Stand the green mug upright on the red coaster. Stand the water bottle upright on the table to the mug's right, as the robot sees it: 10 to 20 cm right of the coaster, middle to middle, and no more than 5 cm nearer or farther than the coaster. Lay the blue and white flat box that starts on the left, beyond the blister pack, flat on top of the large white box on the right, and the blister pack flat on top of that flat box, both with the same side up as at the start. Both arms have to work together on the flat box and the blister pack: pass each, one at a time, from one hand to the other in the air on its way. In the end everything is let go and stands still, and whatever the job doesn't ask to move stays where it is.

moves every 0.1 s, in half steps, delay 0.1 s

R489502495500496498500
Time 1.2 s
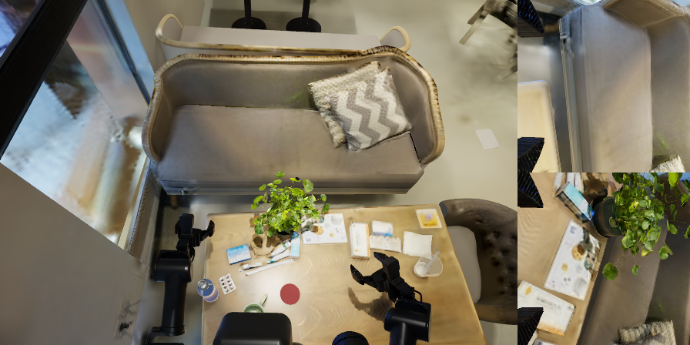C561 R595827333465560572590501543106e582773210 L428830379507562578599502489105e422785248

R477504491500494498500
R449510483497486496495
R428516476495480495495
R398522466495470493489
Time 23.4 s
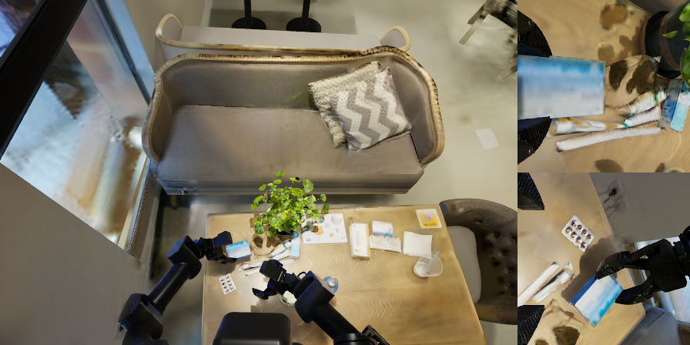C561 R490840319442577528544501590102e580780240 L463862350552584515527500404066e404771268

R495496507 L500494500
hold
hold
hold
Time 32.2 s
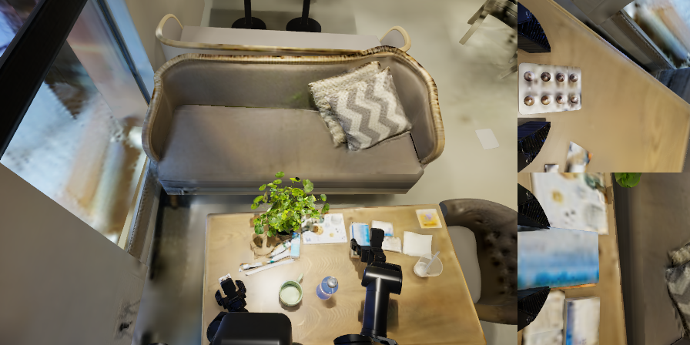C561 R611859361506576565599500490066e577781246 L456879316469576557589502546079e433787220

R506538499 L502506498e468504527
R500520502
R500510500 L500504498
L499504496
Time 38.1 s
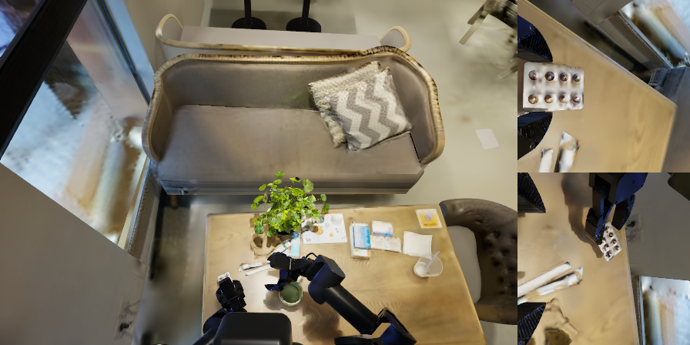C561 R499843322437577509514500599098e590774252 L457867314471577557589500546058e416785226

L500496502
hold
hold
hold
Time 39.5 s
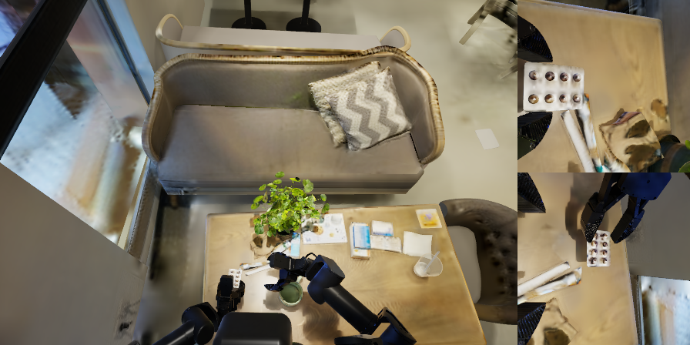C561 R499843322437577509514500599098e589774252 L466861318516577562597499476058e393774237

L527472520502576502490e453456555
L525472521502576502490e466460556
L525472521502576502490
L522474523502576502490
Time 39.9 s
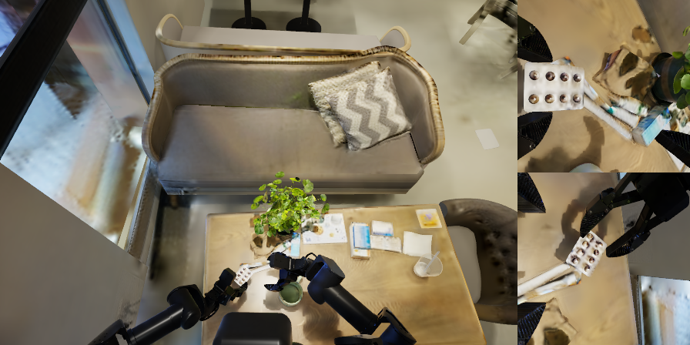C561 R499843322437577509514500599098e589774252 L473855320548576544569499427058e384765249

L521476521500574502490
L521476521503572504490
L526474523502572502490
L535470519502566500490
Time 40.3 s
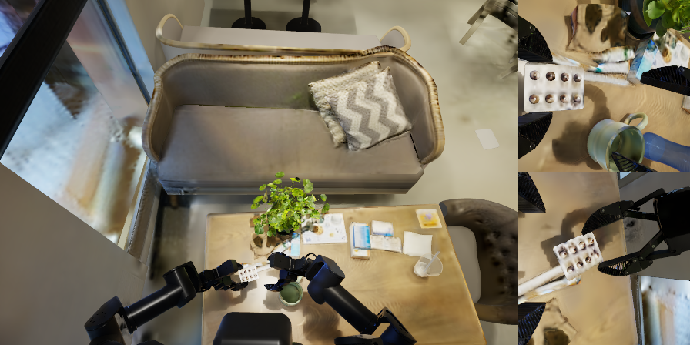C561 R499843322437577509514500599098e589774252 L479850322563576512520499402058e385759263

L535468519502560502490
L540466510502540502490
L542464508502522502490
L530476500500510500490
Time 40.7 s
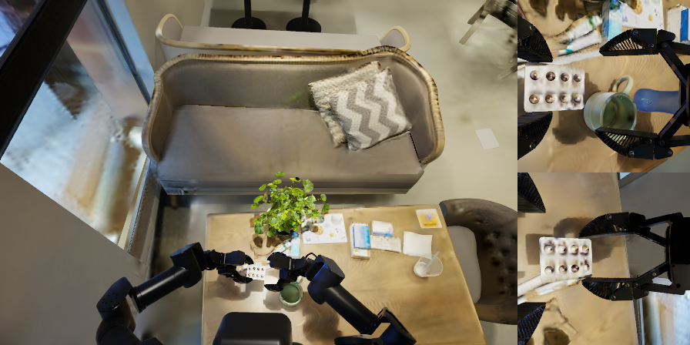C561 R499843322437577509514500599098e589774252 L486844324564577494490500400058e390758273

L520484501e508506501
L506496499e503508495
L504498499
hold
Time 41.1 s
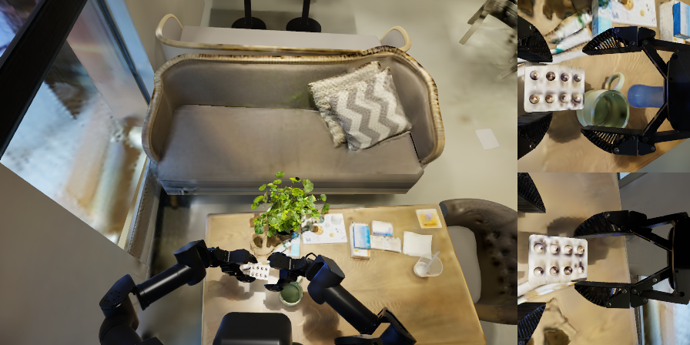C561 R499843322437577509514500599098e589774252 L489842324564577493488500401058e391758274

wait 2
R498500502500500500495
R496500503500500500495
R492502503500500500487
R493502505500500500489
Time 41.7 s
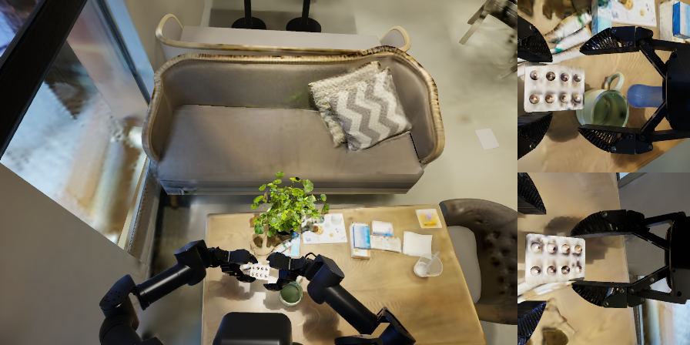C561 R498843323436577509513500599092e589774252 L489842324564576493488500401058e391758274

R493502505500500500487
R495502505500500500492
R498502500498500500467
R500502500498500500470
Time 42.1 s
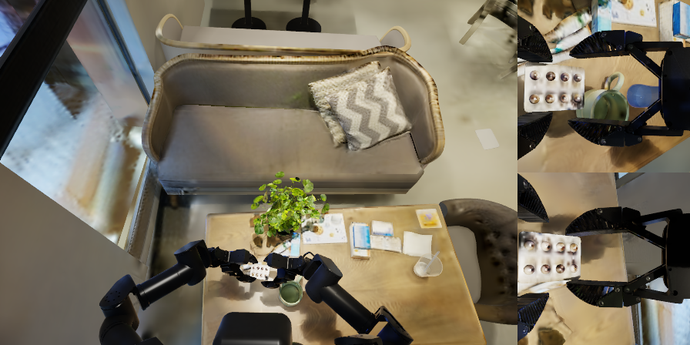C561 R496843323436577509513500599074e588775253 L489842324564576493488500401058e391758274

R502502500500500500477
R502502500500500500492
R500502500500500500493
R500500500500500500493
R502500500500500500493
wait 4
L500500500500500500529
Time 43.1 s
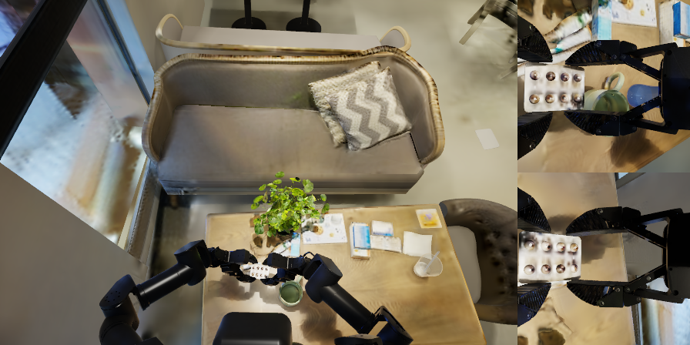C561 R497843323436577509513500599059e588775253 L489842324564577493488500401058e391758274

L500500500500500500529
L500500500500500500523
L500500500500500500509
hold
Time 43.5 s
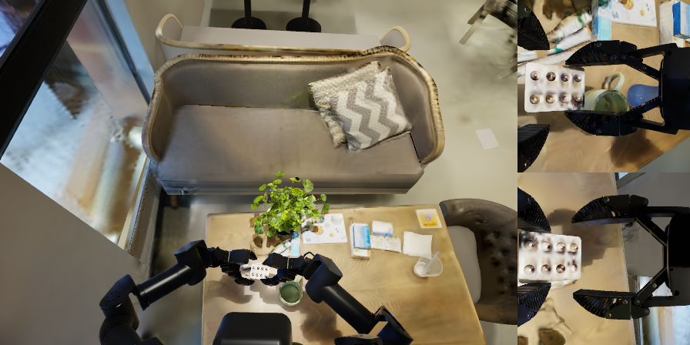C561 R497843323436577509513500599059e588775253 L489842324564577493488500401085e391758274

hold
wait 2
L490488501
L482478501
R510500501 L450462501
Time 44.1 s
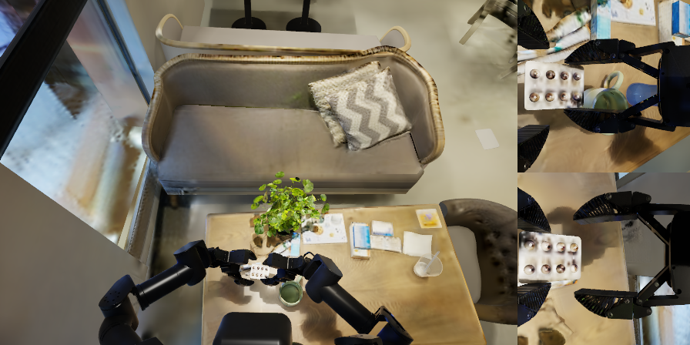C561 R497843323436577509513500599059e589774252 L487840323564576492488500401085e389756273

R522498499 L427450500
R549490501500506500490 L408464495
R567482504500512500490 L407482487
R590466521500528498490 L425498485
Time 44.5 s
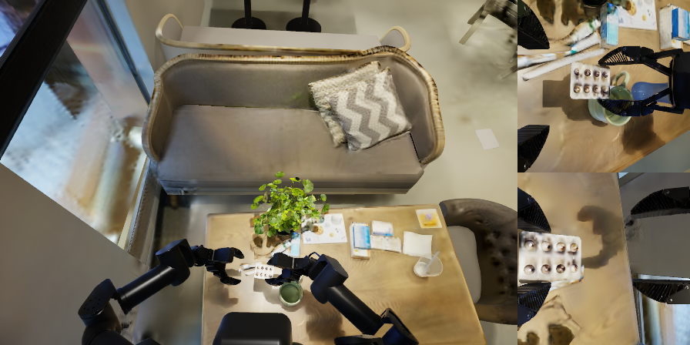C561 R505841324436576511517500599059e593772249 L471833322564576493488500401085e380750268

R604454533500542498490 L450502489
R613446540500550498490 L481500495
R617446542500552498490 L492500499
R622456545500554498490
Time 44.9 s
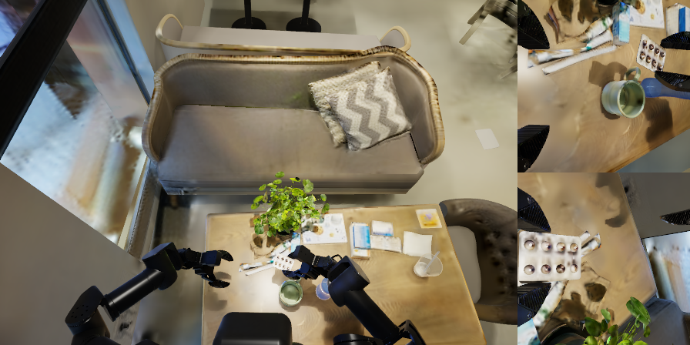C561 R527831331444577530548501587059e598769239 L465833321564577493488500401085e376747264

R626468546500556500490
R628490546500558500490
R630504548500558498490
R628518544498558500490
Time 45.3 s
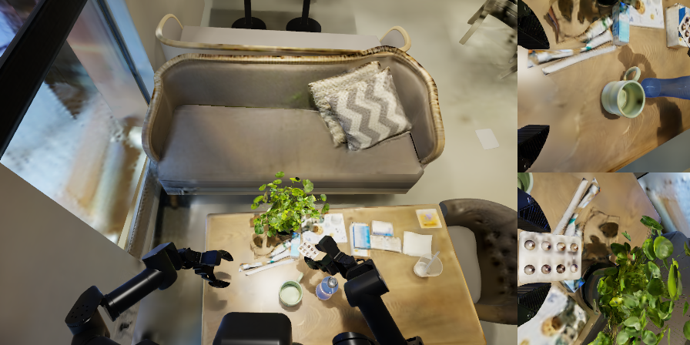C561 R553828341462578549579500562059e594772232 L465833321564577493488500401085e376747264

R626526546498558500490e443538500
R619536543498554500490
R614538544500552500490
R596536537500544500490
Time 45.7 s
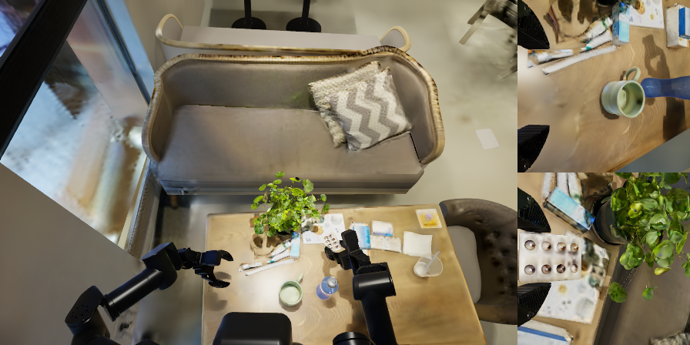C561 R577835350484579560596500527059e585778233 L465833321564576493488500401085e376747264

R577532529498536500490
R552520521500524500490
R532512514500514502490
R515506508500506500490
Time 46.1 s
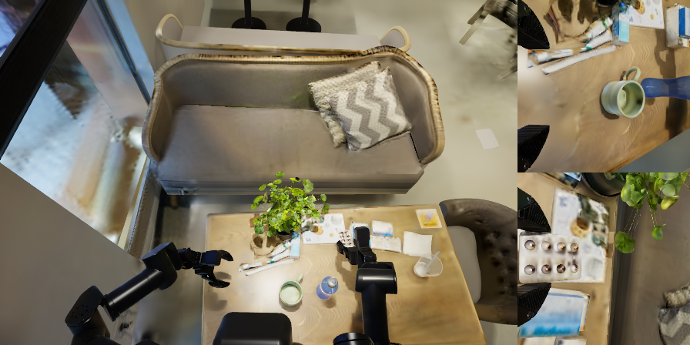C561 R588840354494579561600500509059e579781237 L465833321564576493488500401085e376747264

R507502505
hold
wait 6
R510504503500502500490
R521510507500504500490
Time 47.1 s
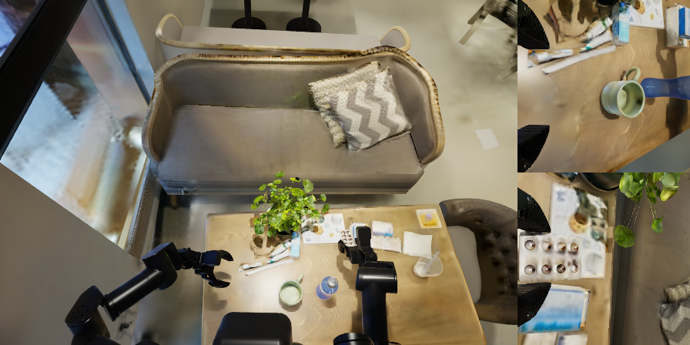C561 R590840354495579561600500508059e578781239 L465833321564576493488500401085e376747264

R545522516500510500490
R564530523500514500490
R583538528500520500490
R591544531500522500490
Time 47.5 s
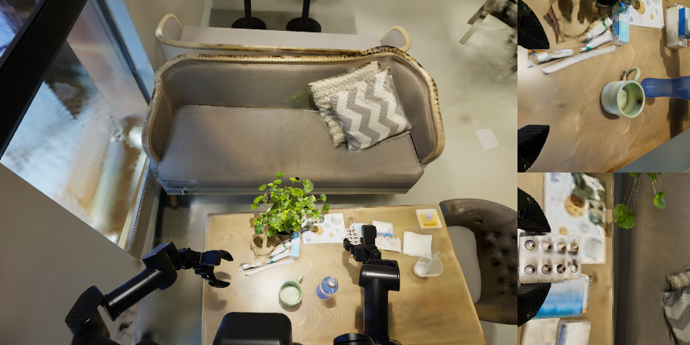C561 R601846359501579562600500499059e579781243 L465833321564576493488500401085e376747264

R572550526500516502490
R549554517498510502490
R525546506
R508534501
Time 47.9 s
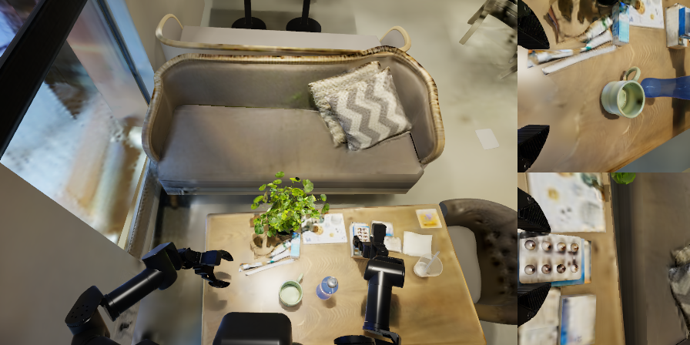C561 R612856363505579561600500491059e579780250 L465833321564576493488500401085e376747264

R500520500
R500510498
R500502500500500500521
R500502500500500500521
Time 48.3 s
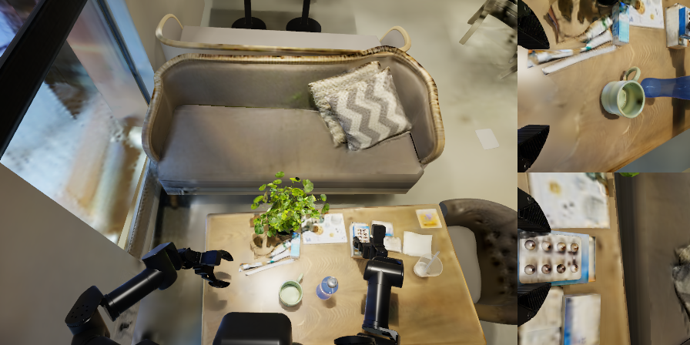C561 R612858363505579561600500491061e579780251 L465833321564576493488500401085e376747264

R500502500500500500517
R500500500500500500507
hold
hold
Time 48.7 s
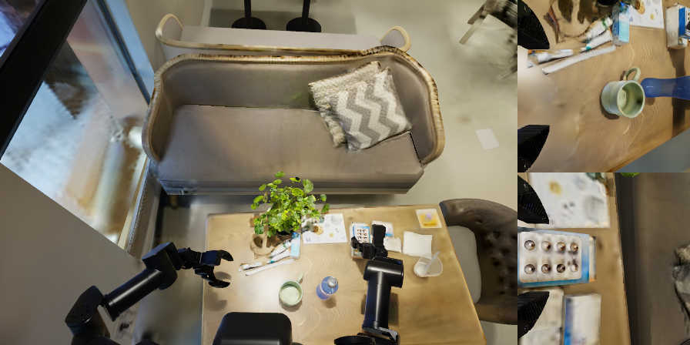C561 R612859362505579561600500491078e579780251 L465833321564576493488500401085e376747264

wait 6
R500486498
R499470494
R500436486502500500514
R501412478502500500514
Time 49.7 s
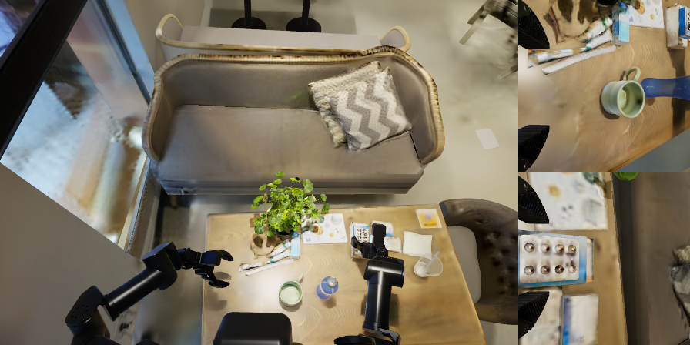C561 R611853361505579561600501491081e579780249 L465833321564576493488500401085e376747264

R502398473502500498521
R500398470500500500515
R499424476500500500513
R502448486502500500507
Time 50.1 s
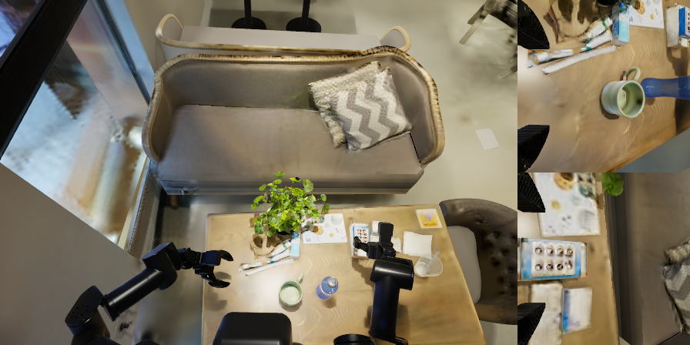C561 R611834356506579561600500490103e581779244 L465833321564576493488500401085e376747264

R499478490
R501492496
hold
hold
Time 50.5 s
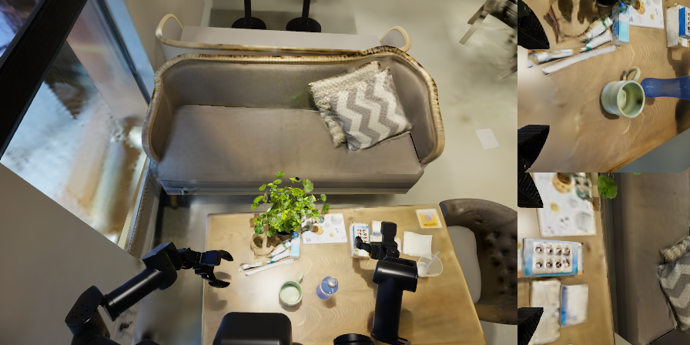C561 R611831355506579561600500490106e582779243 L465833321564576493488500401085e376747264

hold
hold
hold
hold
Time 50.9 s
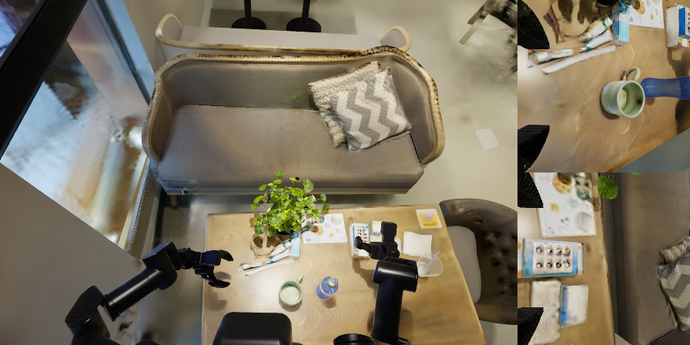C561 R611831355506579561600500491106e582779243 L465833321564576493488500401085e376747264

hold
hold
hold
hold
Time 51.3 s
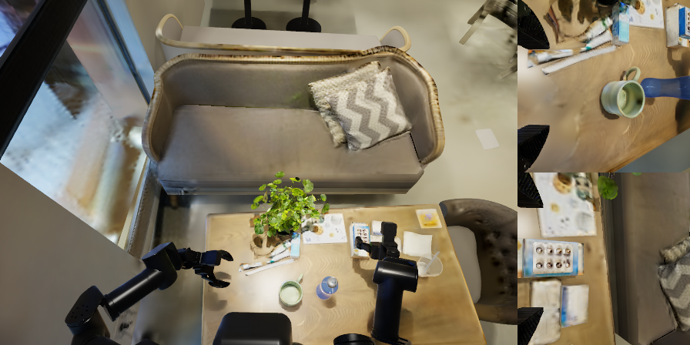C561 R611831355506579561600500491106e582779243 L465833321564576493488500401085e376747264

hold
hold
hold
hold
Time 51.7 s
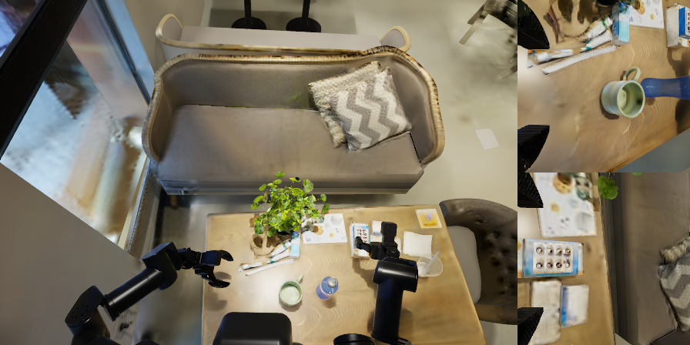C561 R611831355506579561600500491106e582779243 L465833321564576493488500401085e376747264

done
